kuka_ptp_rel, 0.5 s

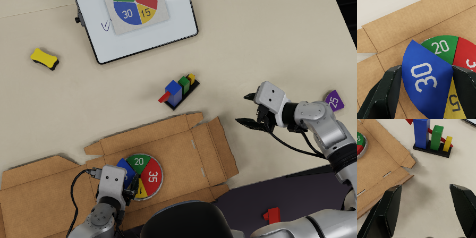R joints -11 -89 13 -1 63 15 46, 295 -214 121, 50 65 -57, 79 -61 -1, 55. L joints -6 35 -10 -47 -56 69 21, 238 93 48, 66 -38 -65, -48 -88 1, 51. Camera 63 10 929, 29 -8 -95, -27 -96 0

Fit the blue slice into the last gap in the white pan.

R: PTP_REL {A1 0.00, A2 -0.08, A3 0.00, A4 0.00, A5 0.00, A6 0.00, A7 0.00}
R: GRIP(53.8)
L: PTP_REL {A1 1.48, A2 0.93, A3 -3.97, A4 2.62, A5 5.41, A6 -5.30, A7 -2.92}
L: GRIP(40.9)
